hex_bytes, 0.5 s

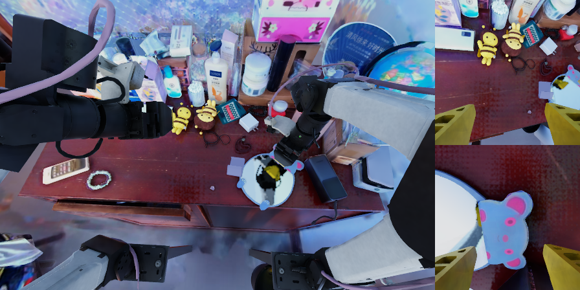R 211 512 244, -3 100 -5, 70 5 71, 67. L -146 316 226, 29 80 53, 96 -26 -13, 70. Camera 556, -2 88 47, 100 2 0

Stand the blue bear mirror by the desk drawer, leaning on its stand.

7F97F980380080080047A80080080080080080041F
